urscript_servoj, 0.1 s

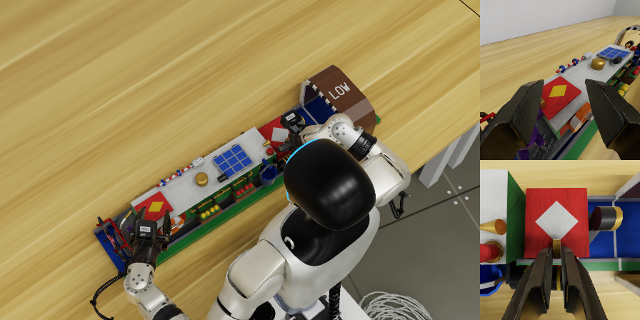R joints -7 -32 5 -21 91 68 -64, 267 -179 89, 52 -2 -86, -3 -100 0, 8. L joints 11 48 -5 5 -39 -10 -45, 289 176 152, 70 -69 -19, -71 -71 -1, 45. Camera -308 417 1554, 37 -29 -88, -62 -79 0
servoj([-0.1256, -0.5633, 0.0859, -0.3645, 1.5823, 1.1929, -1.1115]) # right
rq_move(229) # right
servoj([0.1856, 0.8347, -0.0853, 0.0955, -0.6780, -0.1699, -0.7852]) # left
rq_move(113) # left

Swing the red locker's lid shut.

servoj([-0.1023, -0.5437, 0.1070, -0.3421, 1.5152, 1.1705, -1.0635]) # right
rq_move(244) # right
rq_move(111) # left
